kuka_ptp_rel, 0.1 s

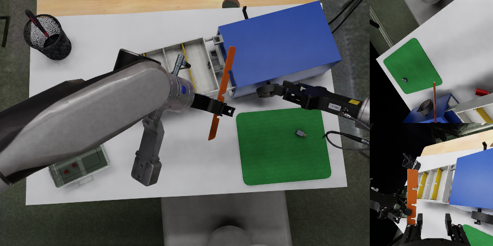R joints 25 72 -54 -125 108 12 -7, 365 -62 212, 47 76 -44, 35 -62 -70, 39. L joints -90 55 106 -112 50 -43 -21, 346 73 182, 3 -53 -85, 48 75 -45, 3. Camera 204 146 816, 17 -1 -98, -6 -100 0

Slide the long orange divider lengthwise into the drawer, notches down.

R: PTP_REL {A1 -1.07, A2 1.95, A3 -0.24, A4 -0.25, A5 -1.50, A6 -1.71, A7 1.73}
R: GRIP(40.8)
L: PTP_REL {A1 -0.42, A2 -1.25, A3 -0.47, A4 2.99, A5 9.40, A6 -3.99, A7 8.46}
L: GRIP(0.0)
